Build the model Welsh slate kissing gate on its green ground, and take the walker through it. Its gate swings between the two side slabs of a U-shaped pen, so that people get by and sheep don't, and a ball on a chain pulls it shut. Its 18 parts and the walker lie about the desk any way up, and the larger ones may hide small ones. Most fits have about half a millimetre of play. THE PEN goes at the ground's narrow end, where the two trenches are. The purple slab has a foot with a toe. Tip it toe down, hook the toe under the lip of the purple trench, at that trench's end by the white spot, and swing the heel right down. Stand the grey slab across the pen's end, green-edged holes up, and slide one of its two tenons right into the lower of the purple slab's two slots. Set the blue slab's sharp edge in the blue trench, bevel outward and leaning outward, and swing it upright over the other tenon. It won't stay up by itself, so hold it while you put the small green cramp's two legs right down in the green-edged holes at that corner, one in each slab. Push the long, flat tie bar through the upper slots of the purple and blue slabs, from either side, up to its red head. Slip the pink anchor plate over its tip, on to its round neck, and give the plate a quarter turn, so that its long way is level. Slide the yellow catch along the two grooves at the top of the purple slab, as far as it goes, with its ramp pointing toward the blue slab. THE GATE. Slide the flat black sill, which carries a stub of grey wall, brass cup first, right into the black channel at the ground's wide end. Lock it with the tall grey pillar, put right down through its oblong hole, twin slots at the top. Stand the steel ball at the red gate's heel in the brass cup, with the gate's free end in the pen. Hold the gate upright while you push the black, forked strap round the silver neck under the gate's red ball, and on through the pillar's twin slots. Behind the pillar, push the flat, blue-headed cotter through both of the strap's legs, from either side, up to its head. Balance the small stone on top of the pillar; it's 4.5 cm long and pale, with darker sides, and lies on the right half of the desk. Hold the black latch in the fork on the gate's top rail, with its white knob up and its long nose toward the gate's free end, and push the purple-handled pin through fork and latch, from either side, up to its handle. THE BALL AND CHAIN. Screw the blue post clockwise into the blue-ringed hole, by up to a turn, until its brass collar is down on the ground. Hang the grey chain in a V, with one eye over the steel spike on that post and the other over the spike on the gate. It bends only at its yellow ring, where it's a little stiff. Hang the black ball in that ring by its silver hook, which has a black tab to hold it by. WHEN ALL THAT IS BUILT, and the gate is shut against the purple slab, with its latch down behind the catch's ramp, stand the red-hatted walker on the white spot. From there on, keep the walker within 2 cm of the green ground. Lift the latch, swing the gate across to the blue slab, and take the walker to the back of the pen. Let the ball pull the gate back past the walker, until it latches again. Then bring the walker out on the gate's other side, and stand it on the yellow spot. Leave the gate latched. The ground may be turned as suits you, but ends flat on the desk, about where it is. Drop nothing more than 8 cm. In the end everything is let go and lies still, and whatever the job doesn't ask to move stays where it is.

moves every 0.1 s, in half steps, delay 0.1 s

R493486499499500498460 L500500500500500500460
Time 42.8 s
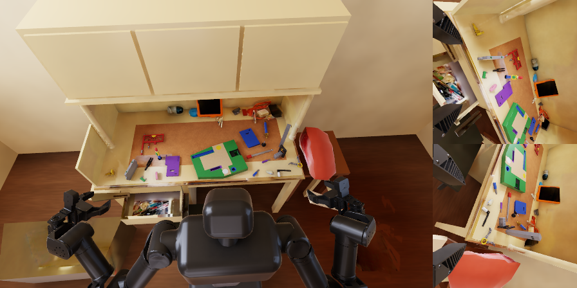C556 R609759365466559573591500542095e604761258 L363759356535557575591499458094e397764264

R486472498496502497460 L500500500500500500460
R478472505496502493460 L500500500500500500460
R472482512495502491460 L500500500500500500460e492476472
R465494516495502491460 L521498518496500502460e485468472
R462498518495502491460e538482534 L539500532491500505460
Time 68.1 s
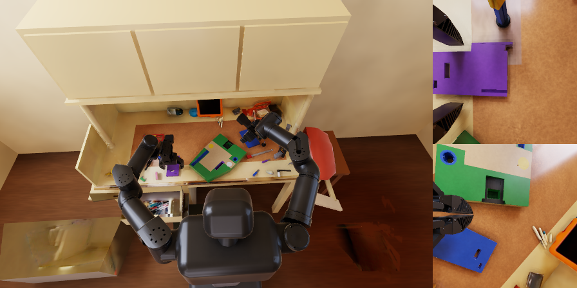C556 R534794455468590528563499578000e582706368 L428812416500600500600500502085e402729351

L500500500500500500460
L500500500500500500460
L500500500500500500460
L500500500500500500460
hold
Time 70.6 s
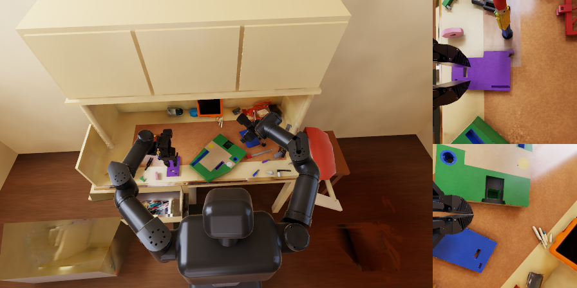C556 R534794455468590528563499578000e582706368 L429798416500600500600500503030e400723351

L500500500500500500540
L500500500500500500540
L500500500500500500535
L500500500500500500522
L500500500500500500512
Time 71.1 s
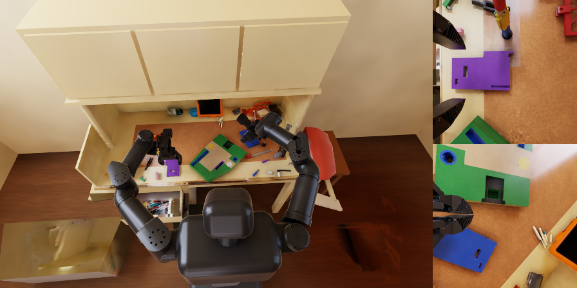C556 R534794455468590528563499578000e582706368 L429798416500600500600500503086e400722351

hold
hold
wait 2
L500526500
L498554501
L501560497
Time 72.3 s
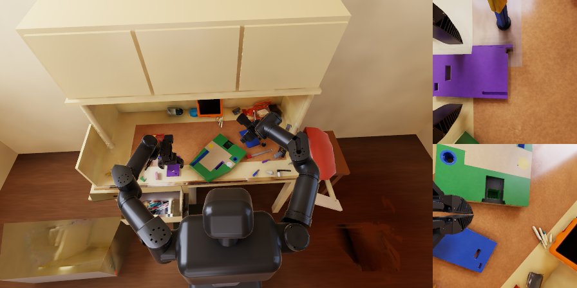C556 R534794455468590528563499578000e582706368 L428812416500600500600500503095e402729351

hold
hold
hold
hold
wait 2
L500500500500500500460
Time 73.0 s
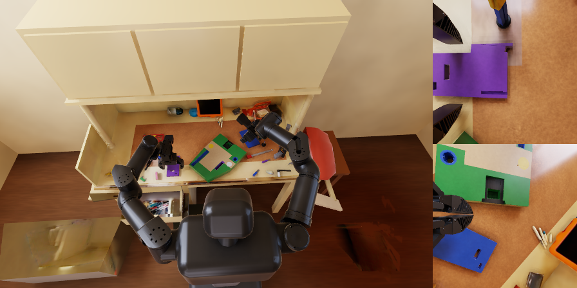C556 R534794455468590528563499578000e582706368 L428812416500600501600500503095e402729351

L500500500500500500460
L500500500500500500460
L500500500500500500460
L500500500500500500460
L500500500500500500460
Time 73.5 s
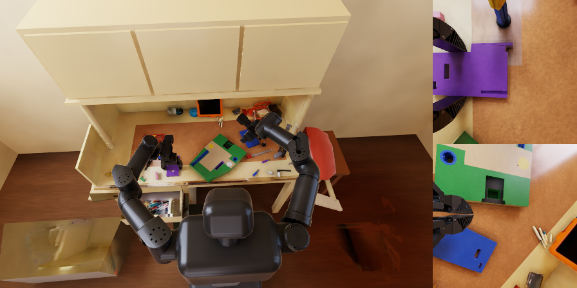C556 R534794455468590528563499578000e582706368 L428812416500600501600500503072e402729351

L500500500500500500460
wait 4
L500484500
L500466500
L497454504
L496452502
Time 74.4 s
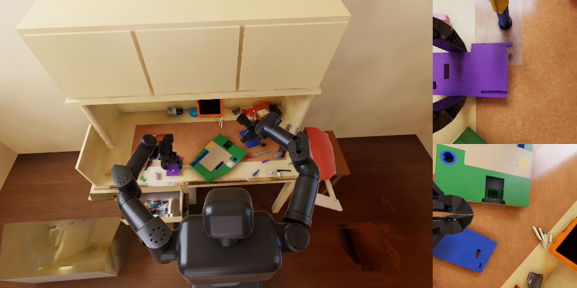C556 R534794455468590528563499578000e582706368 L429808416501600500600499503072e401728351

L496456502
L496460502
L498476501
L498492501
hold
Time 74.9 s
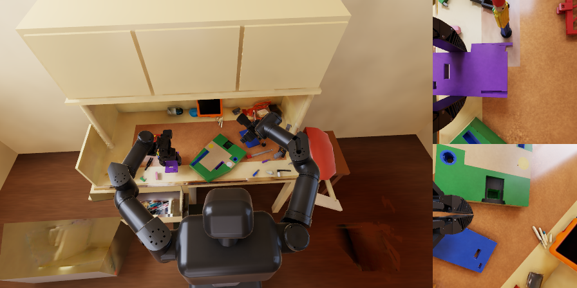C556 R534794455468590528563499578000e583705368 L429800416501600501600499503072e400724350

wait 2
R502478499506494499534
R504456498512488498534
R496464505525478500529
R486490507534470500512
R478510498538468500500
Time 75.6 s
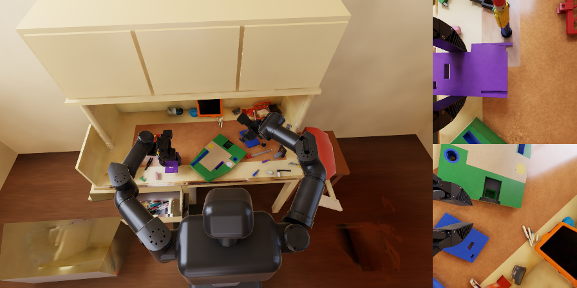C556 R533787457465586536554487583032e589703365 L429800416501600500600499503072e400724350

R469508496540466504500 Le498484501
R467498488543466505500 Le498482501
R470490486546470505500 L496496502
R469478475547470507500
R473472469548470506500
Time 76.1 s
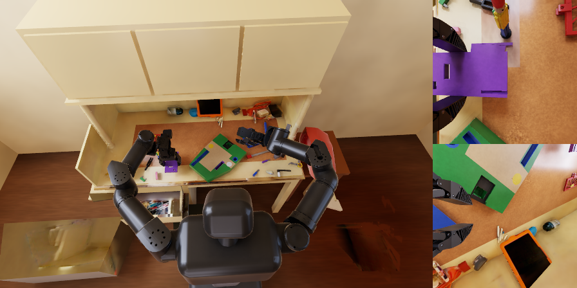C556 R526784457449565556530452582034e602707359 L428800416500600501600500503072e400722351

R479464459550470505500
R483462450551470503500
R490460438552470500500
R490460429551470498500
R492468412553468493500
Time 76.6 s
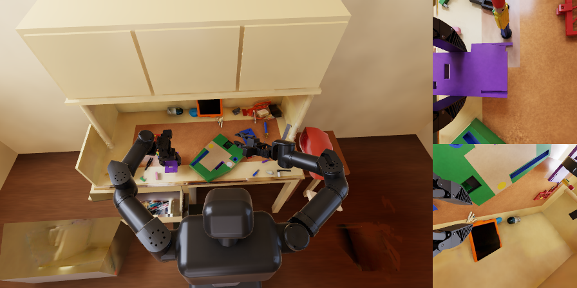C556 R522773446431534564512418556034e613711350 L428800416500600500600500503072e400722351

R492472398557466488500e543512453
R487494385556464482500e539514453
R483512380552464479500
R470534396543466478500
R468546417535470477500
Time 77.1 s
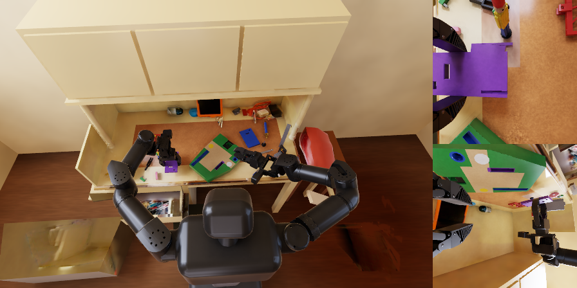C556 R518771419415515551487401508034e621713341 L428800416500600500600500503072e400721351

R448542457522480482500
R435538489510490488500
R433524510504494495500 L517482498501502497490e495482498
R443516521 L534464496503506494490e492476497
R449512527 L568456496508512489490
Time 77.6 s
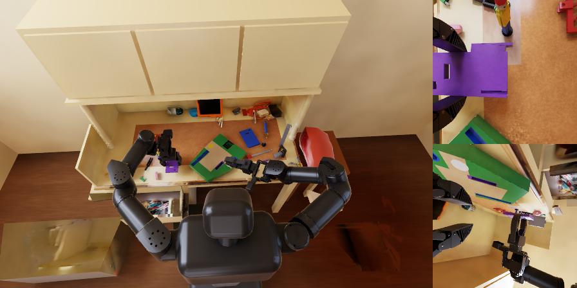C556 R505779413411518542476403491034e615715349 L431798416502600501600498502072e400720350

R448512525 L594462494508514485490
R449512522 L611470492509516482490
R449512522 L612476494510516481490
R448512525 L599492491510516484490
R448512525 L590502491508514485490
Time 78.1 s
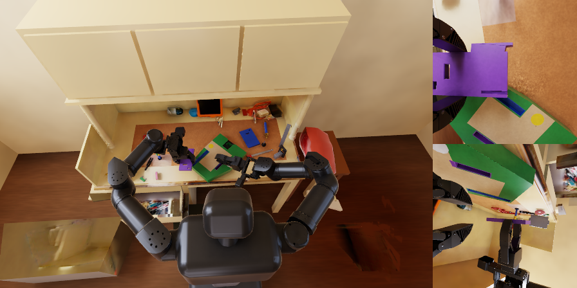C556 R492781419411518542476403491034e604718357 L454790414517598507598484490072e399719350

R452512525 L564514494505510488490
R455512521 L546522497503508492490
R473506514 L521518498
R491502505 L509506500
hold
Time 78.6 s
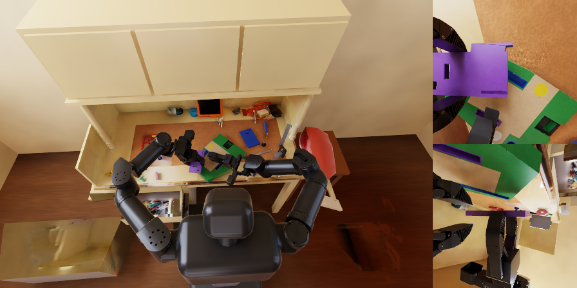C556 R483783424411518542476403490034e595720363 L466793413525597509596477482072e401722351

hold
hold
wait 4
R484504508
R469508518
R463506519
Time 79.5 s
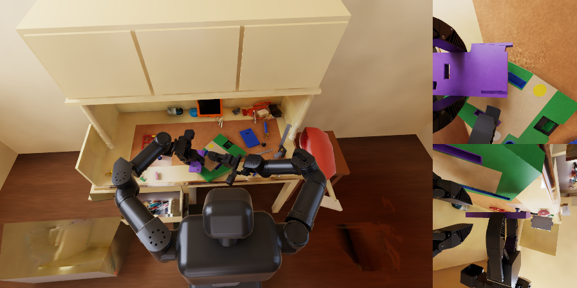C556 R481784425411518543476403491034e594721363 L466793413525596509596477483072e401722351

R470506516
R475506513
R476506510
R479504511
R478504509
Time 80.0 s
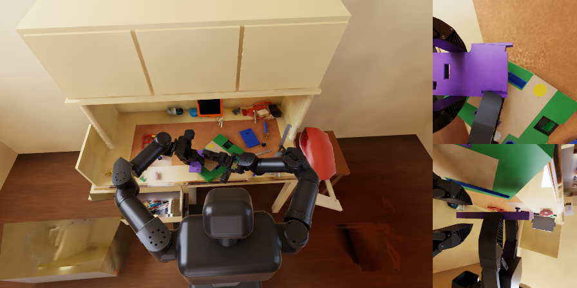C556 R474786429411518542476403491034e587723366 L466793413525596509596477483072e401722351

R486502507
R494500501
hold
hold
hold
R500500500500500500467
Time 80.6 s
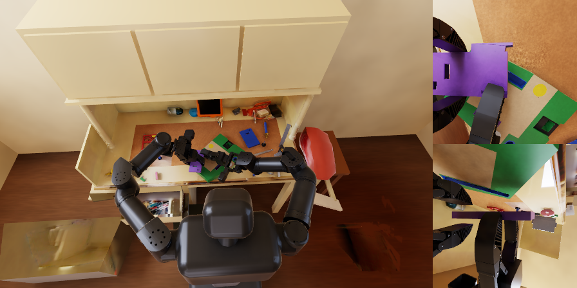C556 R472786430411518542476403491034e584724367 L466793413525596509596477483072e401722351

R500500500500500500466
R500500500500500500475
R500502500500500500489
R500500500500500500489
R500500500500500500489
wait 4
L502500499500500500514
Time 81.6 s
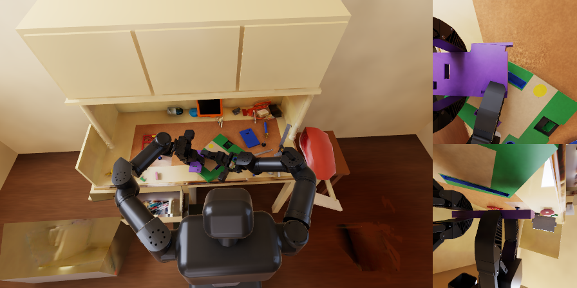C556 R472786430411518542476403491012e584724367 L466793413525597509596477483072e401722351

L502500499500500500514
L500500500500500500513
L498502501501500502507
hold
hold
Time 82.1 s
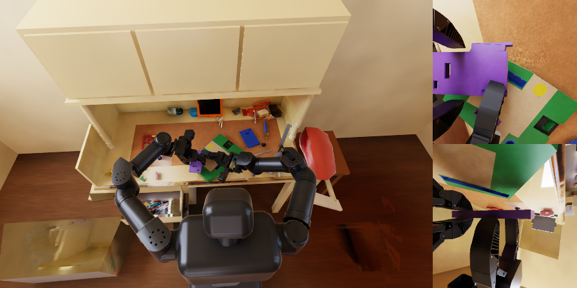C556 R472786430411518542476403491012e584724367 L466793413525596509596477483085e401722351

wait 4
L494478497
L488454495
L485436497
L484436495
L484438495
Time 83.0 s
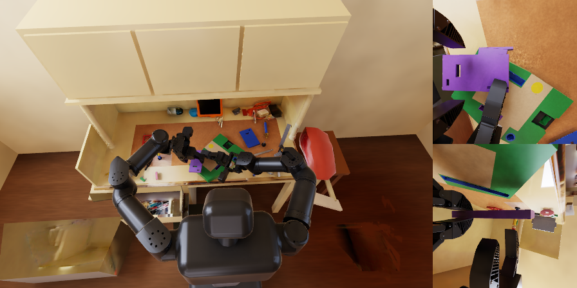C556 R472786430411518542476403491012e584724367 L464784413524597509596478483085e399718350

L482438496
L482436496
L482436496
L482436496
L482436496
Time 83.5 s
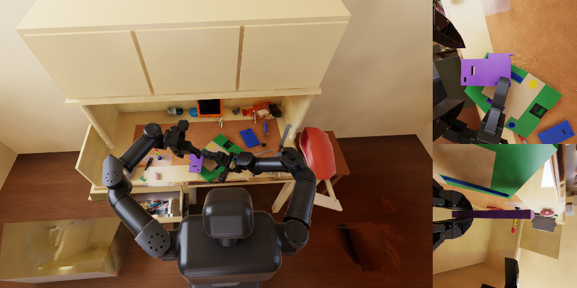C556 R472786430411518542476403491012e584724367 L461768411524597509596478482085e397710349

L480436497
L480438497e500410482
L482442496e512372476
L473440500
L479464502
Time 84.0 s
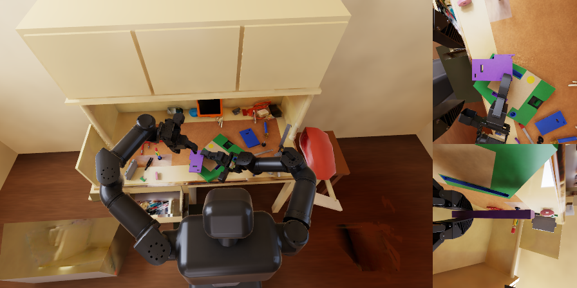C556 R472786430411518542476403491012e584724367 L458754409526596509595476482085e397693345

L488488502
hold
hold
hold
R513486495490504489490 L506498486501496488500
R527472491482508478490 L508494473501490479500
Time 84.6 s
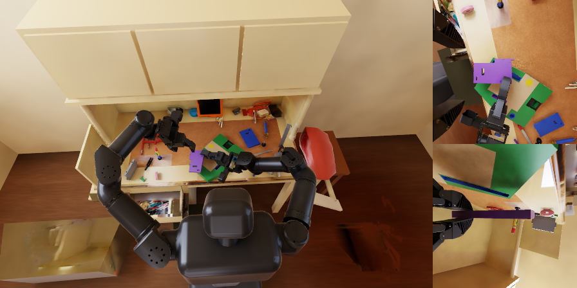C556 R472786430411518542476403491012e584724367 L456751409524597510596478482085e399686344

R529462491479508473490 L511502465502488474500
R524470490476508472490 L515510460503490471500
R523474488474508468490 L519524450504486464500
R526472489473508466490 L524530442503484458500e429560411
R527470491470510464490 L525538435503484458500e437568405
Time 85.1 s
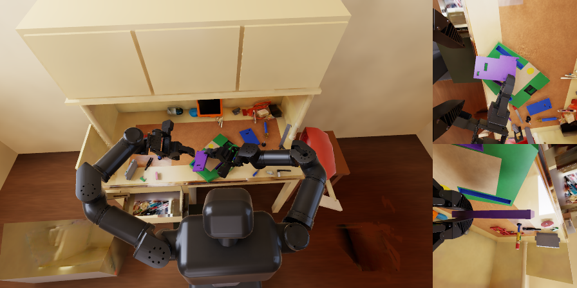C556 R479782427426553541450415517012e590708365 L460753400549586517587452493085e383696328

R529474491469512462490 L523540436503482458500
R525474492470510459490 L524540438501484459500
R529476494469512458490 L523540441502484461500
R528476497467512459490 L521540446501484463500
R529478499468512460490 L521540446500486466500
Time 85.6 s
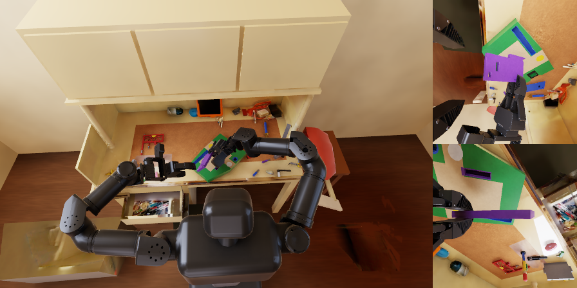C556 R488778424456586525427449546012e583694366 L465762386573562529564424502085e372712304

R530482500471512461490 L521538450501486468500
R527486500471512461490 L520538451501486468500
R524490499472512463490 L519538454499488469500
R523492501473512466490e437524513 L518538457500488470500
R525500500475512470490e441538513 L518538461500488473500
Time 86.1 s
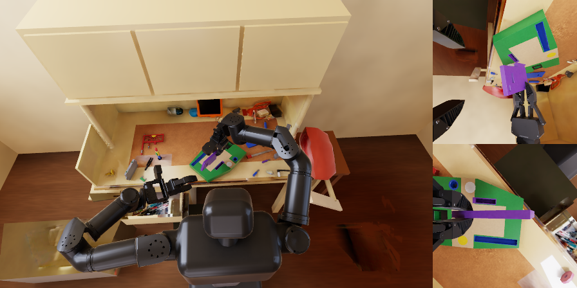C556 R495774422491600502422492562012e566691368 L470770376583538540539408506085e371721288

R522506500474512473490 L518538461500490473500
R517520502482508478490 L517536464500490475500
R514534506488504486490 L515540465499490476500e498494510
R516542505494502492490 L518540470498492479500e497492533
R512542505 L518544475496494484500
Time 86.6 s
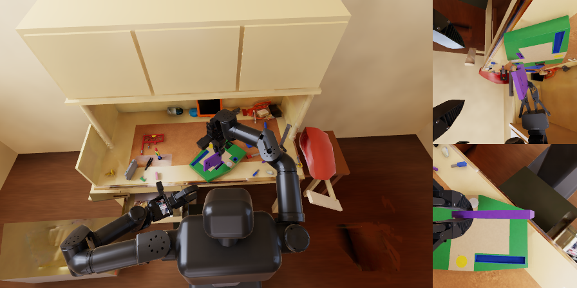C556 R499778422509598485427517567012e553699370 L474778368586517549516402506085e372723284

R508526503 L510530486496496493500
R504510500e505516502 L503516494
Re505510502
hold
hold
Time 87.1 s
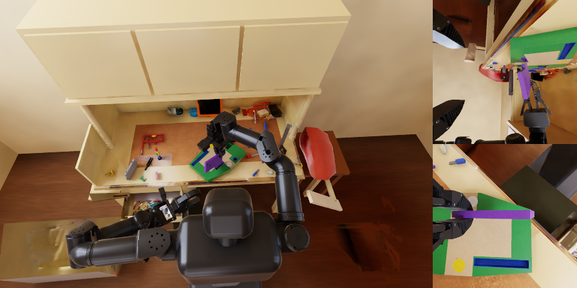C556 R500783422510598485428517567012e553703371 L476783366585514550511401508085e371723290

hold
R504500500
hold
hold
hold
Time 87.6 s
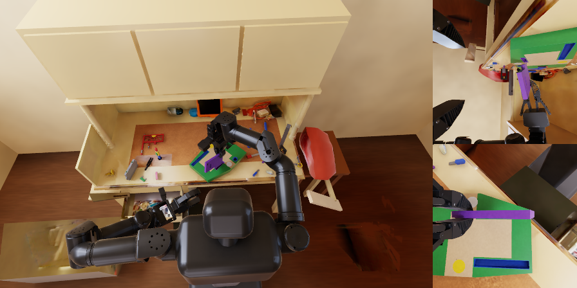C556 R500783422510598485428518567012e553703371 L476783366585514551511401508085e371723290

hold
R500502500
R500506500502500499490
R500508500
R500510500
R500508500
R500508500
R498506501e505516502
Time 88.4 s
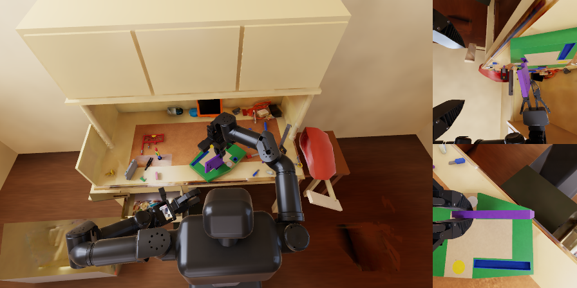C556 R500784422511598486428518567012e553704371 L476783366585514551511401508085e371723290

R496504502e504518503
R491504500
R492502502
R498504496505500506490
R504504491511500512490
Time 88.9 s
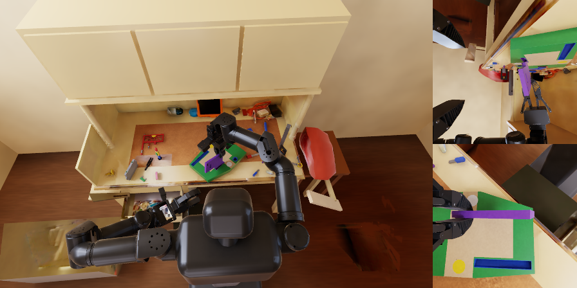C556 R500785423510599486428517567012e553706371 L476783366585514551511401508085e371723290

R503500494507500510490
hold
hold
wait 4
R501502497505498504490
R504506495509498509490
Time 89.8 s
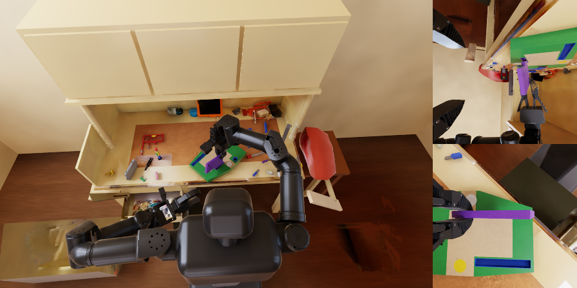C556 R501785422505599490427510568012e561703371 L476783366585514551511401508085e371723290

R507506496510500511490
R508508498509500509490
R506508499509500504490
R507506501509500500490
R504502500511500494490e506504499
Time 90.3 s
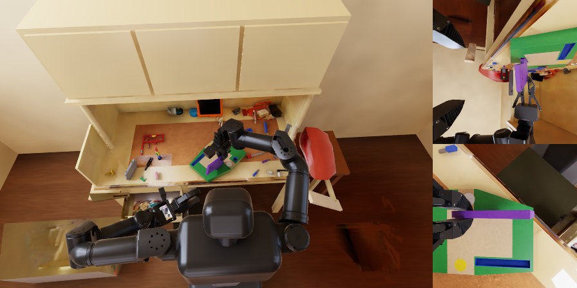C556 R502787421499600497427501568012e568702371 L476783366585514551511401508085e371723290

R503500501511500490490e500504500
R495502496
R496502497
hold
hold
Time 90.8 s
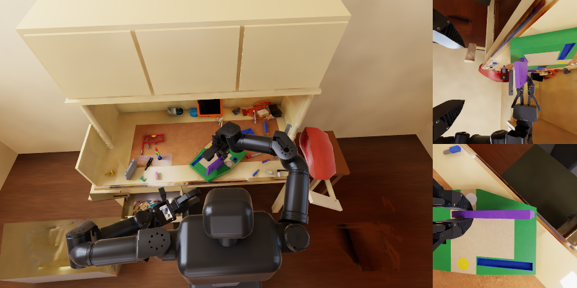C556 R502787421503600503427500568012e568702371 L476783366585514551511401508085e371723290

R500502500504502498490
R499504498508502494490
R498504496509498491490
R498502496509498491490
R498502496510500493490
R498502496511500492490
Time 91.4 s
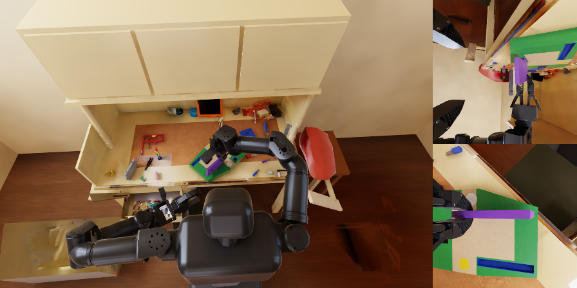C556 R502788420509599509427500568012e566701371 L476783366585514551511401508085e371723290

R498502496511500490490e489508501
R498502496509500491490e490512503
R495504494510502493490
R495504496509500491490
R496502497506500495490
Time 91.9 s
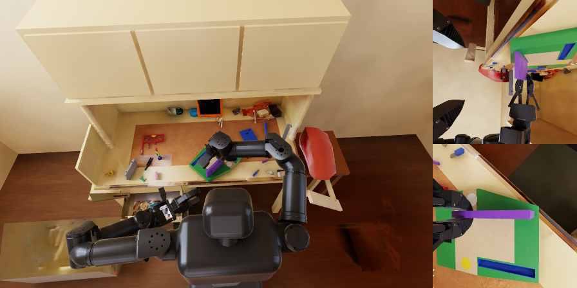C556 R501788419516597518427500568012e563701371 L476783366585514551511401508085e371723290

hold
hold
hold
hold
R500502500500500500514
R500502500500500500514
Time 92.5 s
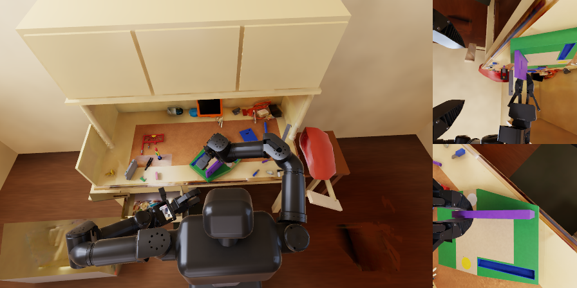C556 R501788419518597519427500569012e562701371 L476783366585514551511401508085e371723290

R502500499500500500512
R504500498499500498506
R503500501
hold
hold
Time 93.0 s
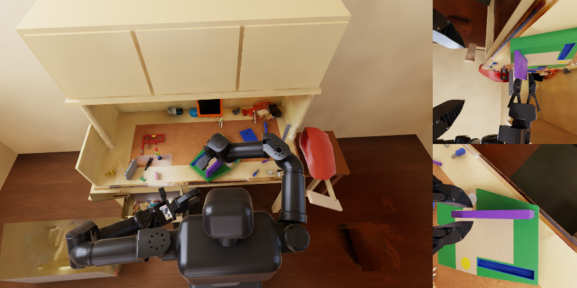C556 R501789419518596519427500568025e562700371 L476783366585514551511401508085e371723290

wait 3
R498484496
R495466496
R493454495
R494450497
R494456497e511492499
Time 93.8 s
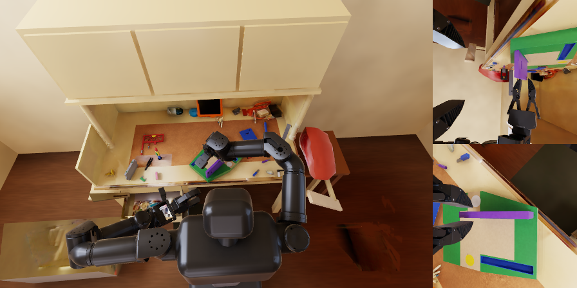C556 R500782418519596519427501568025e562698370 L476783366585514551511401508085e371723290

R494460497e511496499
R495480494
R496492497
hold
hold
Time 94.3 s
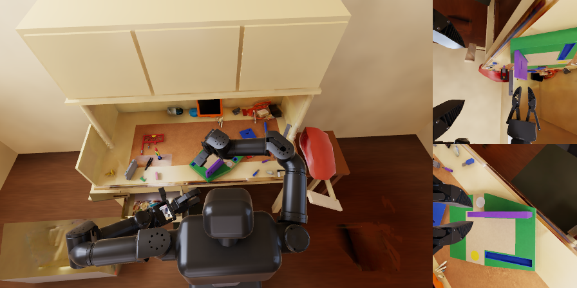C556 R499777417518596519427500568025e563696370 L476783366585514551511401508085e371723289

L485498501505500506460
L469496505509500513460
L456500516512498519460
L455504521516496521473
L451510523517496523488
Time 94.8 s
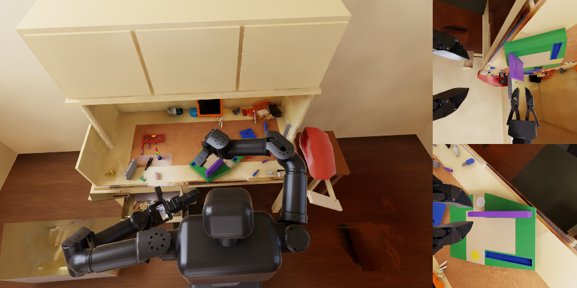C556 R499776417518596519427500568025e563696370 L470784367583519552521402502046e372722283

L450512521517498523495
L449514524516498526500
L449514524515496524500
L451510523515498524500
L449510522515498524500e500488491
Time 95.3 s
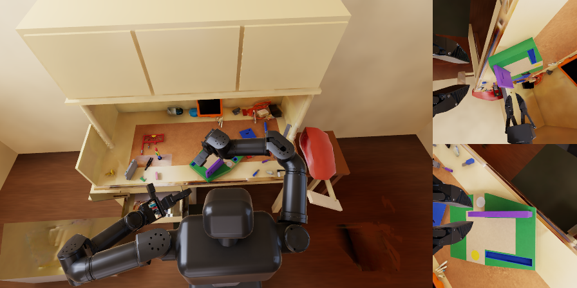C556 R499776417518596519427500568025e563696370 L458788372577530556542410490038e373722277

L449508522514498522500e501486493
L448512518514498522500
L447510519514498522500
L446508522512496523500
L444506522513496525500
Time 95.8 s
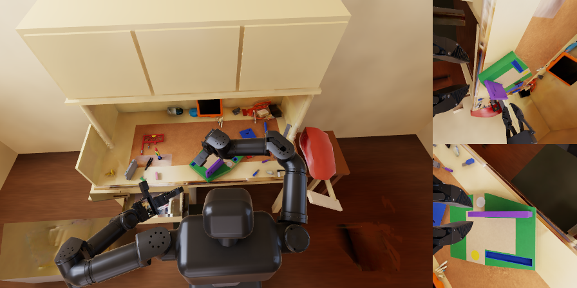C556 R499776417518596519427500568025e563696370 L447791376570536561558421481038e373720274

L443504521513498525500
L437502522514498527500
L433500524518498529500
L424496526519498533500e503484492
L416494528519498535500e501482493
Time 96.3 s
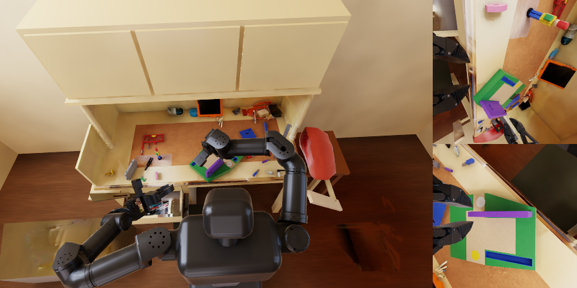C556 R499776417518596519427500568025e563696370 L430792382558545568577442472038e374719270

L398488529521500545500
L382482532526502554500
L372466535529502559500
L372456535530504561500
L383444534531508560500e503478492
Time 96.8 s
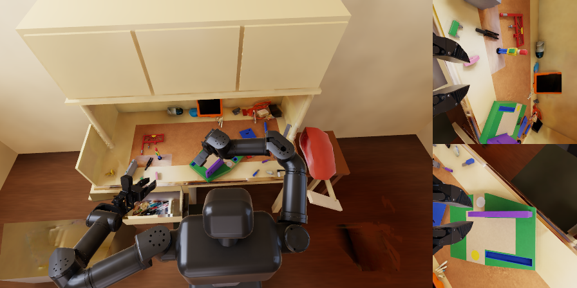C556 R499776417518596519427500568025e563696370 L403788389538551577592489462038e375716267

L394438530529510559500e501476497
L405434525526514563500
L408426528527518565500
L426418527527524565500
L436416524528528567500
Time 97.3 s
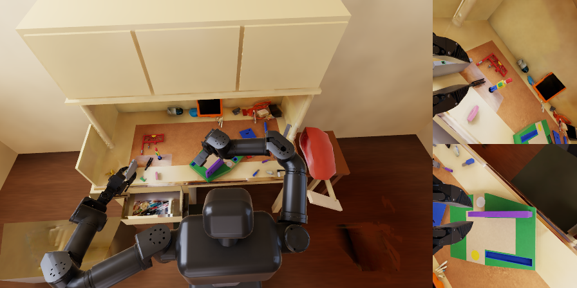C556 R499776417518596519427500568025e563696370 L380774396523547585578543456038e375713265

L456418523525532566500
L471426522522536563500
L491434521519542562500e490488532
L498444517515544562500e489488540
L509462513509548561500
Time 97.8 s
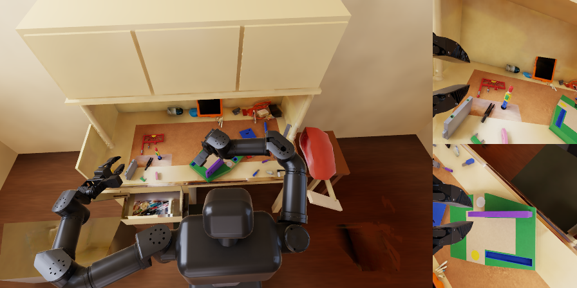C556 R499776417518596519427500568025e563696370 L372755402526542587517587453038e374712270

L514472510507552557500
L515484508504554555500
L514490506501556554500
L513502502496558552500
L510510502493556551500
